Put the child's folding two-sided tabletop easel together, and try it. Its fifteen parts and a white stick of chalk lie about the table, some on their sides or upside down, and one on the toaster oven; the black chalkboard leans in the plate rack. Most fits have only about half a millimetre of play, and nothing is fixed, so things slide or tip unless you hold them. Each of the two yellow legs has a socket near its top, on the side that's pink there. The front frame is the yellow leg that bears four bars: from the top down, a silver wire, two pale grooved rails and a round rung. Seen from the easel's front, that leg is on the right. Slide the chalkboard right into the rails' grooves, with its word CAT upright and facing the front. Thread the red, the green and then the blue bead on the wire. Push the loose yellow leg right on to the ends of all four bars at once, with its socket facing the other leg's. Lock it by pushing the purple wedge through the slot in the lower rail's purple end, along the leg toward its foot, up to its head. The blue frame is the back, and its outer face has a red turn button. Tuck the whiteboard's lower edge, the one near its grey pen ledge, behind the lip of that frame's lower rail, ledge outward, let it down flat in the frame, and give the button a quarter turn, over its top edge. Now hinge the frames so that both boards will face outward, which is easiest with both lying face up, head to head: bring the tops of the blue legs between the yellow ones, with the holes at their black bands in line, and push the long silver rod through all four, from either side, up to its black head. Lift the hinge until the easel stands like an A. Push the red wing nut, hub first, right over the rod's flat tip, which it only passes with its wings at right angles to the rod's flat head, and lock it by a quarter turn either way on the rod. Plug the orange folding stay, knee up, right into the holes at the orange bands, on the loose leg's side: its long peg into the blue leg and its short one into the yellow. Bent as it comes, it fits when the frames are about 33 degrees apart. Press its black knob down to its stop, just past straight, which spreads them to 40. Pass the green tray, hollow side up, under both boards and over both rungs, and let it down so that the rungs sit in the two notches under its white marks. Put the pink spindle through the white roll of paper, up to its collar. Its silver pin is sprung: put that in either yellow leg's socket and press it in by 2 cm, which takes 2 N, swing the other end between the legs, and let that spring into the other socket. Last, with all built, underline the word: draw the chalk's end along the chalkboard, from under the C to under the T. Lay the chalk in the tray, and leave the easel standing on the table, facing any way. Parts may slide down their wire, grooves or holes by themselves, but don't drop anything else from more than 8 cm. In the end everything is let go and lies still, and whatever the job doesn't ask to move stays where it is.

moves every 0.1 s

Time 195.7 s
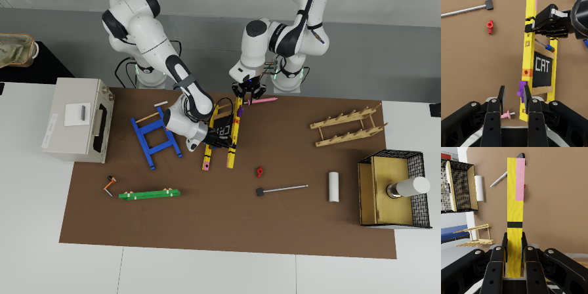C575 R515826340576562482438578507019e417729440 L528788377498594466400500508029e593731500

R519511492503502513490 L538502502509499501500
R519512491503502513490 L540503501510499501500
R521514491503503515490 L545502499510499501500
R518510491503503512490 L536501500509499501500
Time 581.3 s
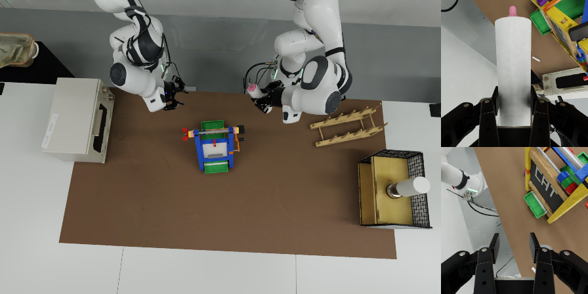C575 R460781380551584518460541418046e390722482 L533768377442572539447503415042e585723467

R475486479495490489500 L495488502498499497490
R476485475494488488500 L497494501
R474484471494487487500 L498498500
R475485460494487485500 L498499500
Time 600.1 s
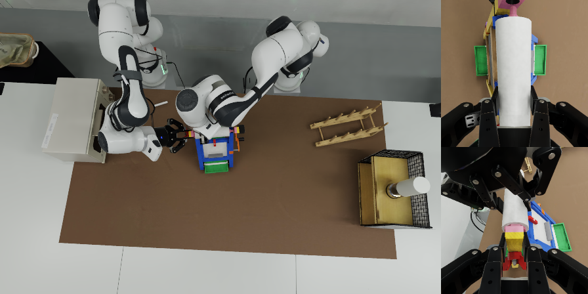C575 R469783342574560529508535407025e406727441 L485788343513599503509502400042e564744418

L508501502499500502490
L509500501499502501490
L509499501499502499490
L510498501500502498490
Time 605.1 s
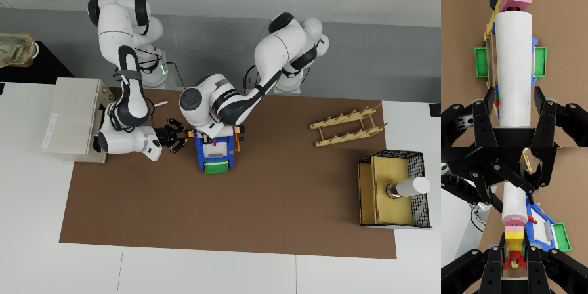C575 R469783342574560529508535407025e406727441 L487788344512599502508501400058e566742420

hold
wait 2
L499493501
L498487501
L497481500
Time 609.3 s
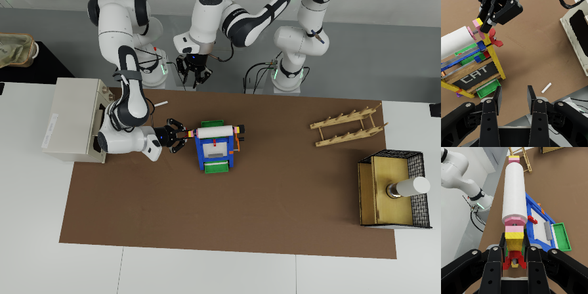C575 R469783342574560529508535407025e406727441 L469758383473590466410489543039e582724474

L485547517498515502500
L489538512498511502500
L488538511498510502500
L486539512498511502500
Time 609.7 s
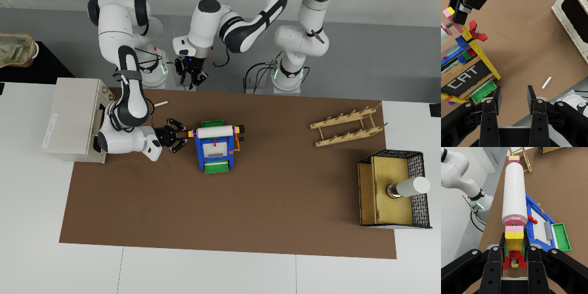C575 R469783342574560529508535407025e406727441 L464771388469589468417491556039e583724476

L483544514499512502500
L486537512499509503500
L484539511500509503500
L482541511500510502500
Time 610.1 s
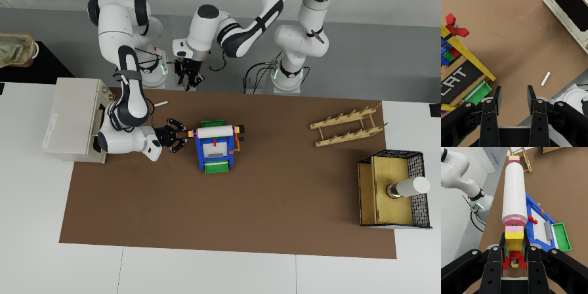C575 R469783342574560529508535407025e406727441 L460780392466589469423493564039e583724476

L479546512500511502500
L482539510500509502500
L482540509500509502500
L482542509499509502500
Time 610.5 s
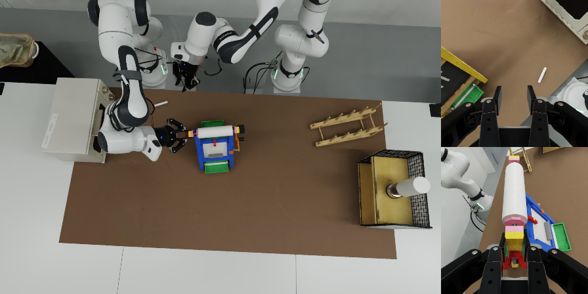C575 R469783342574560529508535407025e406727441 L455789395463589472429493570039e582724474

L480546509499510502500
L484539507499508501500
L483540506499508501500
L481541506498509501500
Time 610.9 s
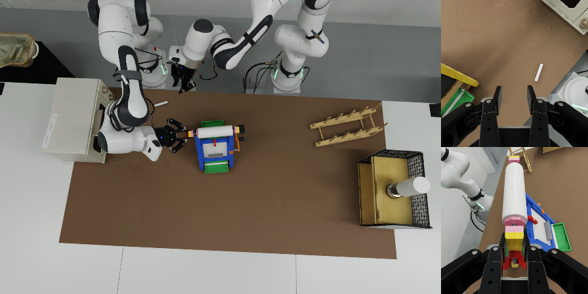C575 R469783342574560529508535407025e406727441 L450801399461588474436494577039e579724469

L479546508498510502500
L483539507499508502500
L482540507500507502500
L481541507499507502500
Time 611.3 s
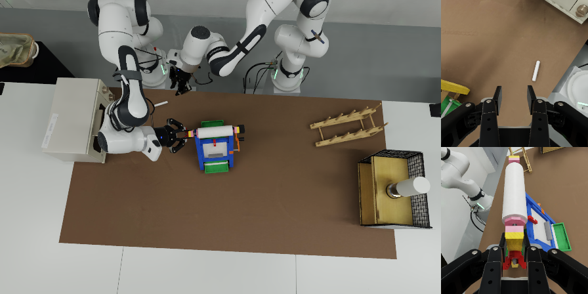C575 R469783342574560529508535407025e406727441 L445812402459588476444497583039e576725462

L479545509499508502500
L482538508501506502500
L481539509502506502500
L480540510502506503500
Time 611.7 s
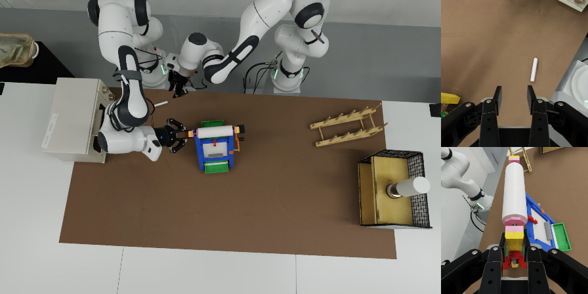C575 R469783342574560529508535407025e406727441 L441823404458588477451500587039e572727452

L476543512501507503500
L479535510502505503500
L478536509502506503500
L477535508502506503500
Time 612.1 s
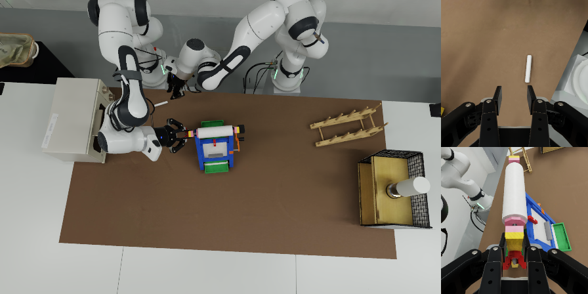C575 R469783342574560529508535407025e406727441 L436834407456587479458501591039e567730443

L477535508502506502500
L478533509502505502500
L482523506503503503500
L484518505502503503500
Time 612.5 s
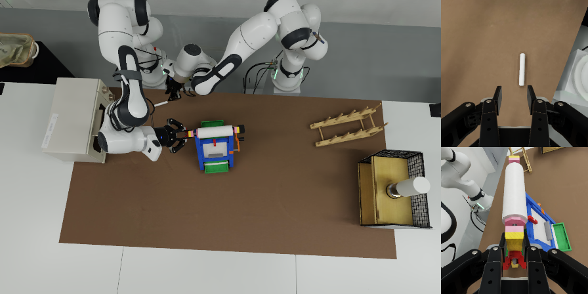C575 R469783342574560529508535407025e406727441 L432843409456588481464502593039e561734437

L486515503502502503500
L488513503502502503500
L489512504502502503500
L489511504502501503500
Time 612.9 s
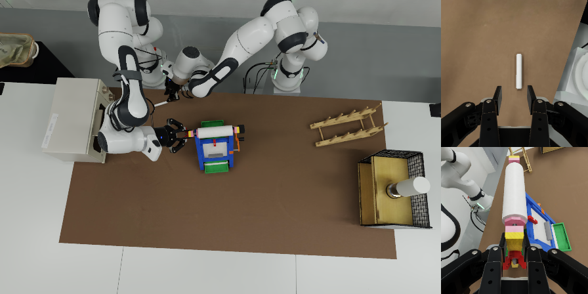C575 R469783342574560529509535407025e406727441 L430847410455588482467502594039e558737435

L490510504502501503500
L490509504502501503500
L490509503502501503500
L491507502502500503500
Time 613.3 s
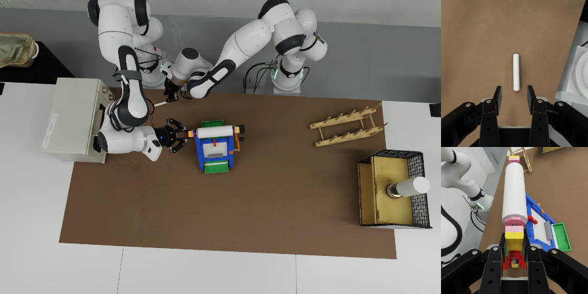C575 R469783342574560529509535407025e406727441 L429849411455588483469502595039e557738434

L493505502502500503500
L494503502502499503500
L495501502502499503500
L495500501502499503500
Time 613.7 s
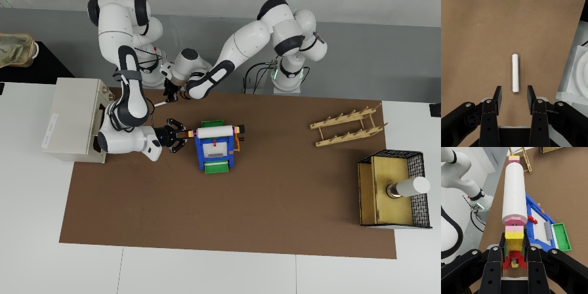C575 R469783342574560529509535407025e406727441 L428850411455588483469503595039e556739433

L496500501502499503500
L497501501502499503500
L498501501
hold
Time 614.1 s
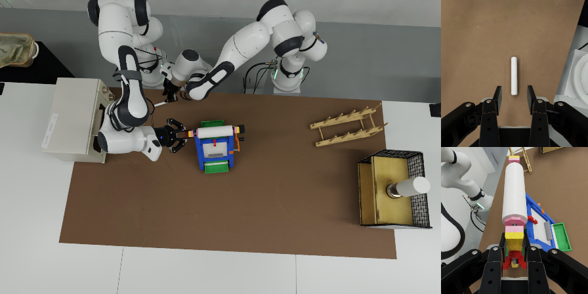C575 R469783342574560529509535407025e406727441 L427850411453587484468500595039e555739433

hold
hold
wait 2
L496508498
L493514497
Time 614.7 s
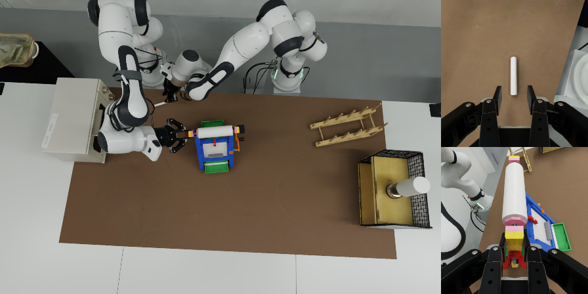C575 R469783342574560529509535407025e406727441 L427851411452586484468500595039e555740432

L490519497
L488519497
L487517497
L488514496
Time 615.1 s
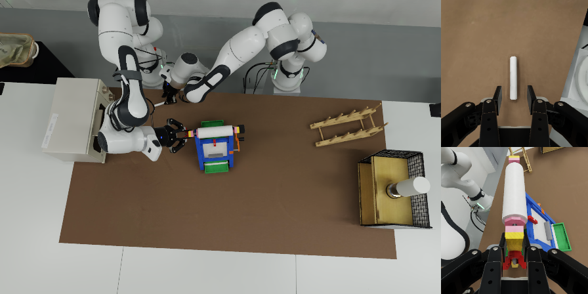C575 R469783342574560529508535407025e406727441 L425856411453587484468500595039e551743431

L489511496
L490509496
L491508497
L491508497
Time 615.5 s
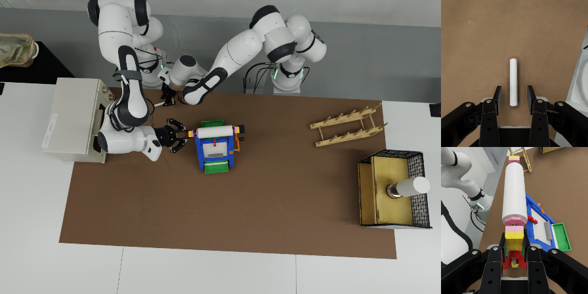C575 R469783342574560529508535407025e406727441 L423859410453587484468500595039e549745430

L492506498
L494504498
L495502498
L496500498
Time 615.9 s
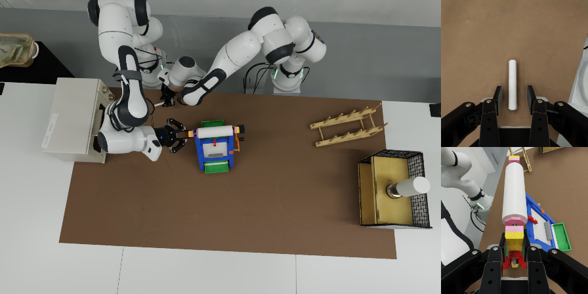C575 R469783342574560529508535407025e406727441 L422861410453587484468500595039e548747429

L497500498
L497500498
L498500499
hold
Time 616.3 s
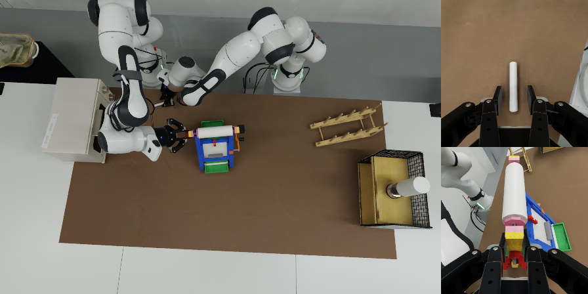C575 R469783342574560529508535407025e406727441 L421861410453587484468500595039e548747429

hold
L500500500500500500461
L500500500500500500461
L500500500500500500462
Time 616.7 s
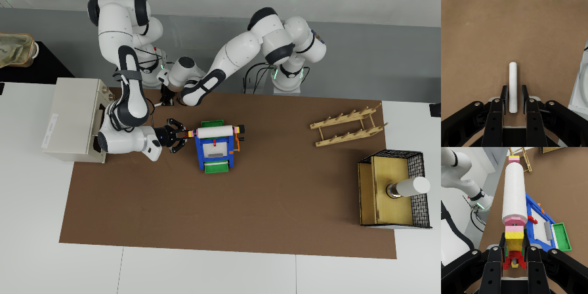C575 R469783342574560529508535407025e406727441 L421861410452587484468500595023e548747429

L500500500500500500478
L500500500500500500491
L500500500500500500491
L500500500500500500491
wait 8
L500488500
L500475500
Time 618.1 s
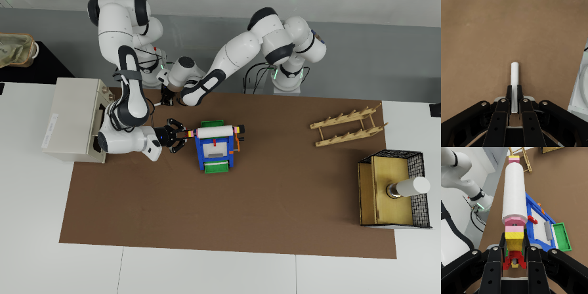C575 R469783342574560529508535407025e406727441 L421860409452586484468500595010e548747429

L505464499500498499491
L513457497501496498491
L531463492501490496491
L547472490501485495491
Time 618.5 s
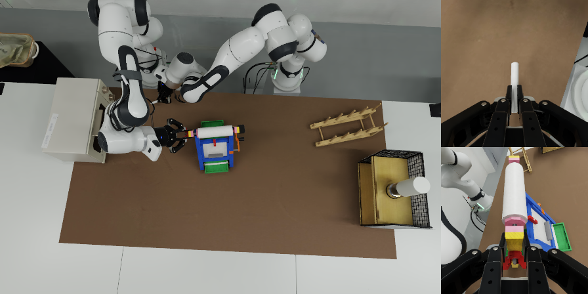C575 R469783342574560529508535407025e406727441 L420849407451585482463497593010e552743431

L551484493501485494491
L557488493502483494491
L560488492503480494491
L555490493502482495491
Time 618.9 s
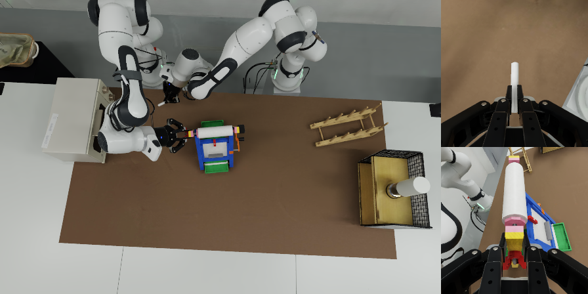C575 R469783342574560529508535407025e406727441 L429846405455586478450496587010e557737435

L558488491502481495491
L560488491502480494491
L556489492502481494491
L558488491502481494491
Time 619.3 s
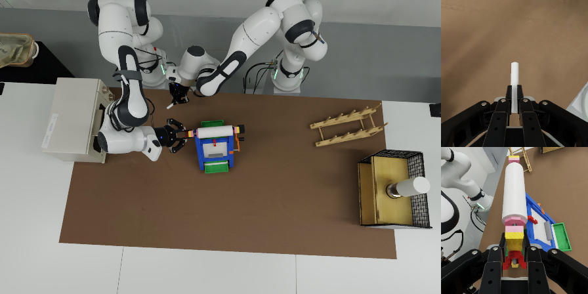C575 R469783342574560529508535407025e406727441 L441842401461588472434495575010e564731443

L561488491502479495491
L556491493502482495491
L559490492502480495491
L561490492502479494491
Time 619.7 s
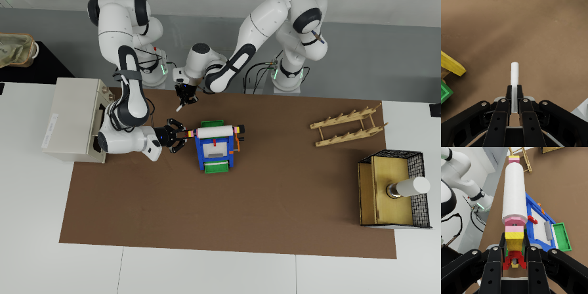C575 R469783342574560529508535407025e406727441 L451839397467589469423494564010e569728449

L555492494502482495491
L557491493502481495491
L559490493502479495491
L555492494502481495491
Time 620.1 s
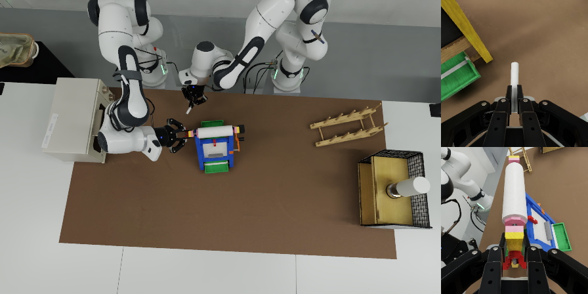C575 R469783342574560529508535407025e406727441 L464835393476590465411494546010e575725457

L557491493502481495491
L559491493503480495491
L555493495503482495491
L556492495503481495491
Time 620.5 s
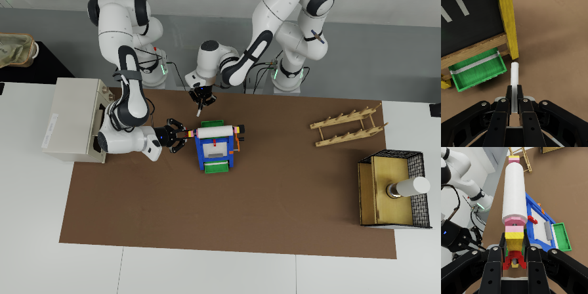C575 R469783342574560529508535407025e406727441 L476831390484591463405495530010e580724463

L558492495504479495491
L552494497503482496491
L554493497503481496491
L555493497504481496491
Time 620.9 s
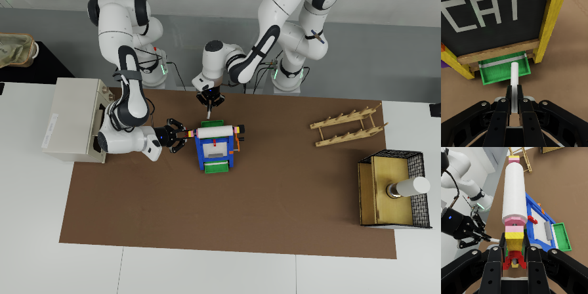C575 R469783342574560529508535407025e406727441 L487828386492592462401497512010e584723469

L552494498504482496491
L547497496504484497491
L540500496504487497491
L535503496504489497491
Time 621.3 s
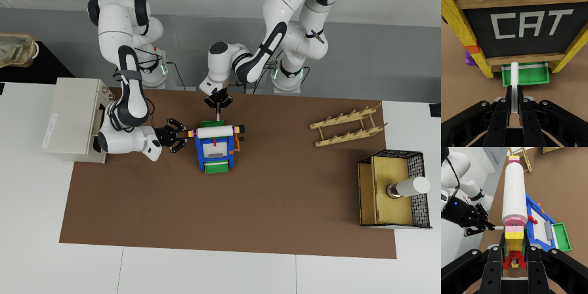C575 R469783342574560529508535407025e406727441 L496826382498593463400497498010e586723472

L530505498504491497491
L524507499503494497491
L519508500503496497491
L516508500503497497491
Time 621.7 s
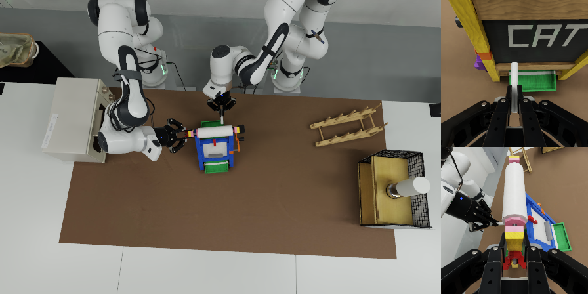C575 R469783342574560529508535407025e406727441 L500826379500593463400497492010e587723472

L514509499503498497491
L513510498503499497491
L512511497503499497491
L510510498503499497491
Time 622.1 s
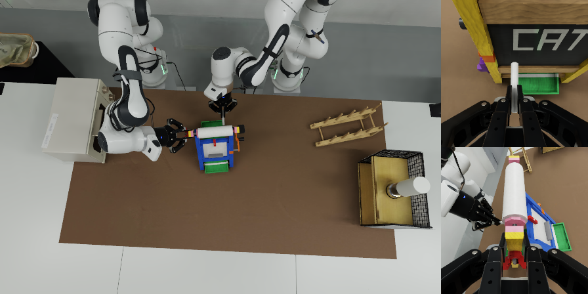C575 R469783342574560529508535407025e406727441 L502826377501593464400498491010e586723472

L509509499502500498491
L508507500502500498491
L507506501
L506506501
L506506501
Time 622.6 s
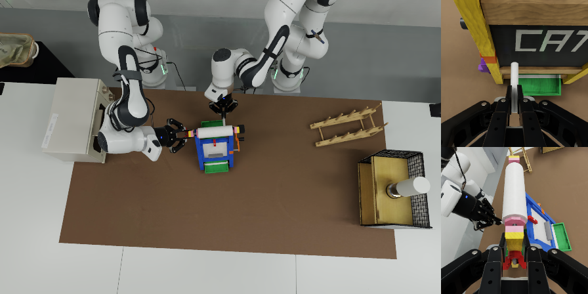C575 R469783342574560529508535407025e406727441 L502827377502593465401498490010e586723471

L506505501
L505504502
L504503503
L502502504
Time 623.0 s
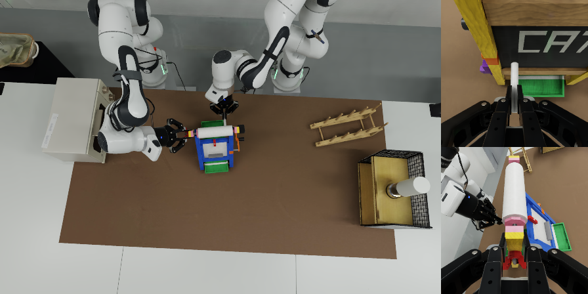C575 R469783342574560529508535407025e406727441 L503828376503594465400499490010e585723470

L502501504
L501500503
L502499502
L501498502
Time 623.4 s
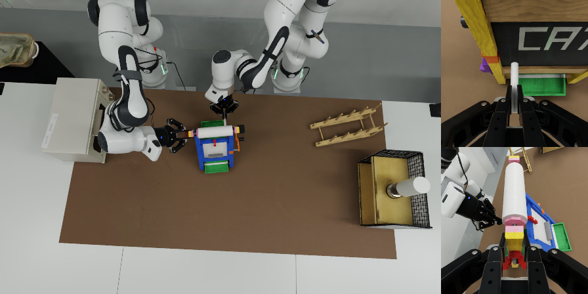C575 R469783342574560529508535407025e406727441 L503829377503594466400500491010e585723471

L501498501
L501498501
L501498501
L501498500
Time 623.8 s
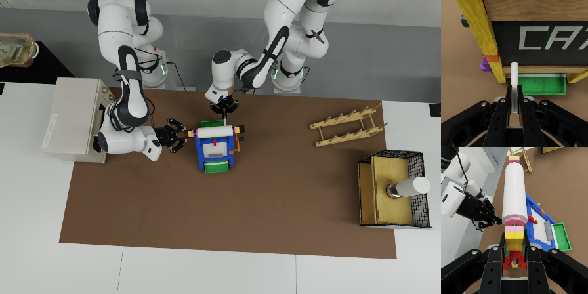C575 R469783342574560529508535407025e406727441 L503829377503594466400500490010e585723471

hold
hold
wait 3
L501502496
L502504491
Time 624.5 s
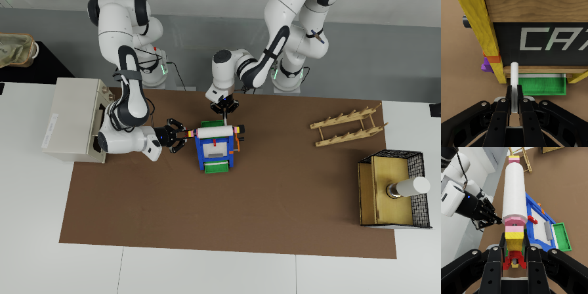C575 R469783342574560529508535407025e406727441 L504828377503594466400500490010e586723471

L501504489
L500505488
L498506488
L496507488
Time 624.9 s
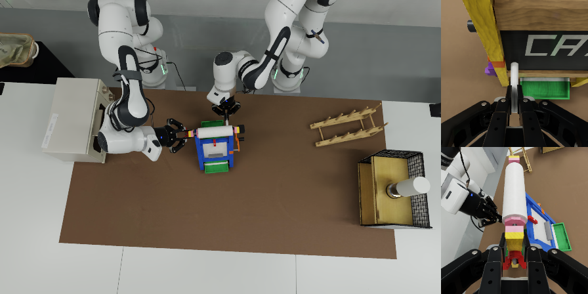C575 R469783342574560529508535407025e406727441 L506829375504594466401500490010e585723471

L494506489
L493504490
L492503491
L491502491
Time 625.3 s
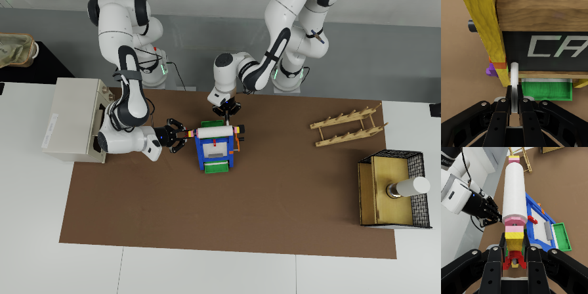C575 R469783342574560529508535407025e406727441 L506830375505594467401501489010e585723470

L487502491
L482502490
L479502491
L477502492
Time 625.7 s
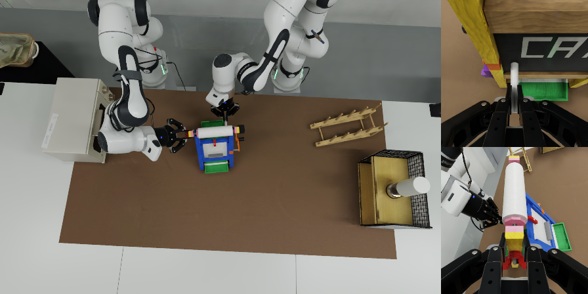C575 R469783342574560529508535407025e406727441 L504830374503594467400500491010e584723468

L476502491
L477502491
L477502491
L478502491
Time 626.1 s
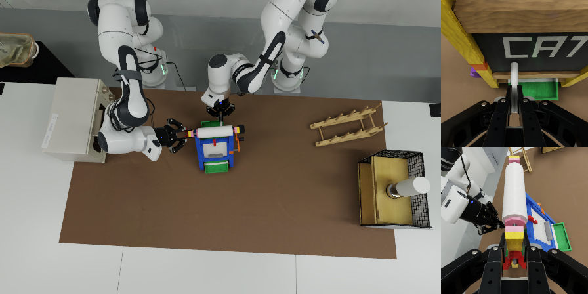C575 R469783342574560529508535407025e406727441 L499830374502594467400500492010e583723465

L478502491
L479502491
L479502491
L479502491
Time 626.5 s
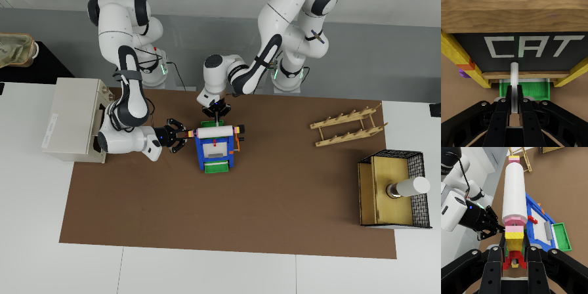C575 R469783342574560529508535407025e406727441 L494830373502594466400499492010e581724462

L478501491
L478501491
L478501491
L478502491
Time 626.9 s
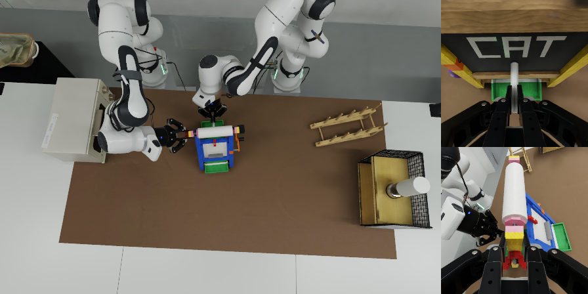C575 R469783342574560529508535407025e406727441 L489830373502594467400499492010e579724458

L478502491
L478502491
L477502491
L477502491
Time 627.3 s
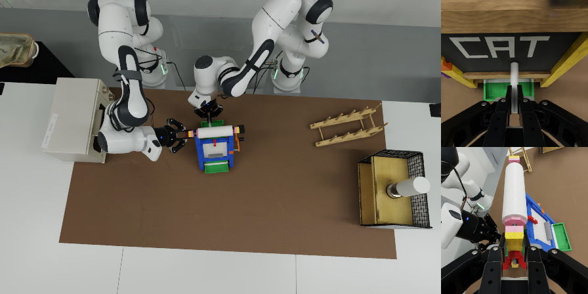C575 R469783342574560529508535407025e406727441 L485830372502594467400499492010e577725454

L477502491
L477502491
L478502491
L479502491
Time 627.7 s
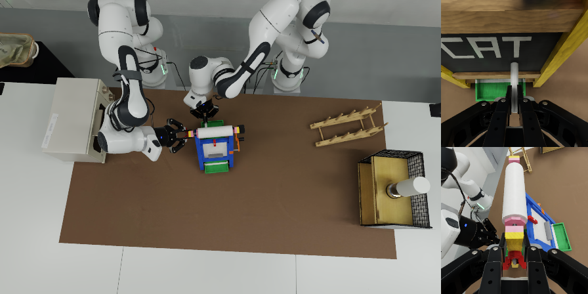C575 R469783342574560529508535407025e406727441 L480830372502594467400499492010e575726451

L481503491
L482503491
L483502491
L483502491
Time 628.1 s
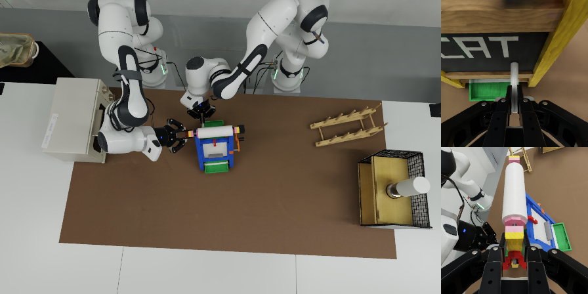C575 R469783342574560529508535407025e406727441 L477830372502594467400500492010e573727448

L486502491
L488502491
L491502491
L492502492
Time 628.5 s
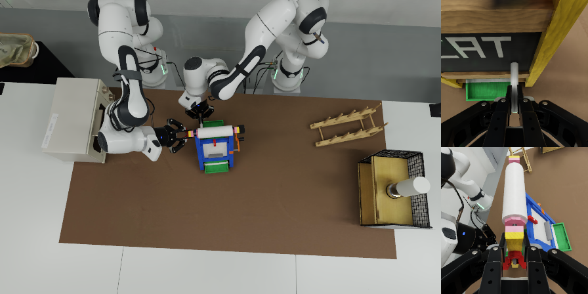C575 R469783342574560529508535407025e406727441 L476830372502595467400500492010e572727447

L493502492
L493502492
L494502492
L495502492
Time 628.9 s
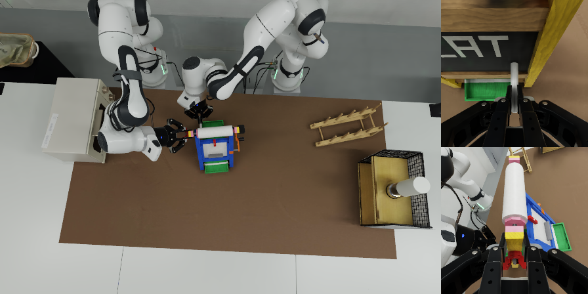C575 R469783342574560529508535407025e406727441 L475830371503594467400500491010e572728446

L496501492
L497501492
L497501492
L497501492
L497501492
L497501492
L497501492
L497501492
L497501492
L497501492
L498498502
L499494512
L502492522500500500491
L505491531501500500491
